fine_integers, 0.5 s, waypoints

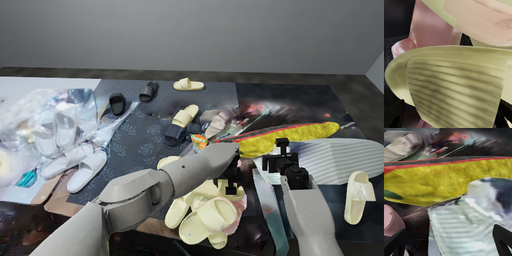R 605 -288 294, 80 -8 -59, 0 -99 13, 89. L 534 -96 160, -21 -4 -98, 5 100 -5, 89. Base. Camera 159 59 989, 66 1 -75, 1 -100 -1
60471,-28812,29431,27029,827,13578,8929,53380,-9622,15997,-786,-29273,628,8853,0,0,0

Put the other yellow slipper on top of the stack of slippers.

60480,-28815,29389,27048,858,13563,8929,53380,-9622,23497,-808,-30496,1089,8986,-50,22,1
